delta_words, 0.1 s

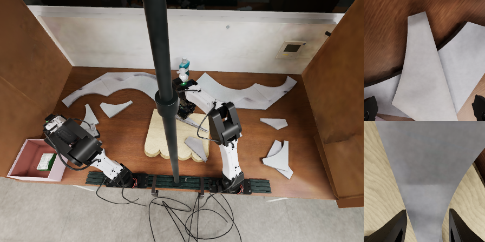R 14 827 489, 1 100 0, 65 0 76, 36. L -501 857 326, -1 100 0, 60 0 -80, 86. Camera 916, 0 87 48, 100 1 0

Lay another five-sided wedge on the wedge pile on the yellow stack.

R left 1 down 9 away 2 tipaway 1 close 36 L left 1 down 17 tipaway 0 close 1
